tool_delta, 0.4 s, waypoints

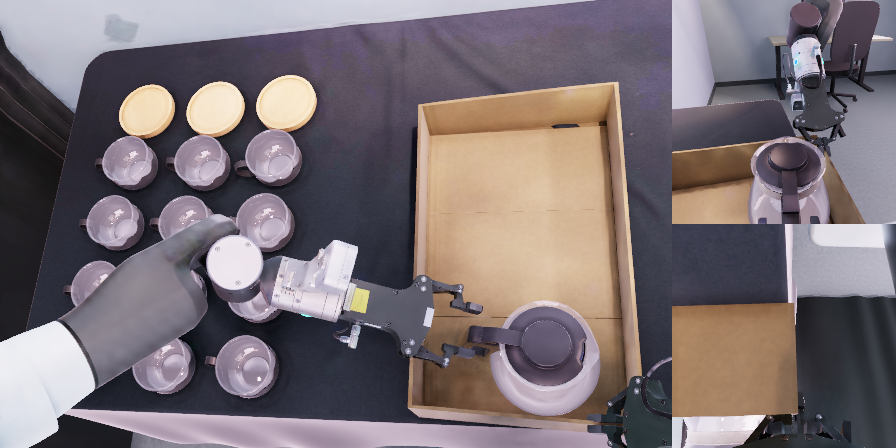R 83 792 77, -70 71 8, -12 0 -99, 3. L -50 760 178, 91 34 -23, -25 1 -97, 42. Camera 875, -23 90 37, 97 25 0

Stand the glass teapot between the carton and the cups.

R500500500500500500497 L497502524499500499495
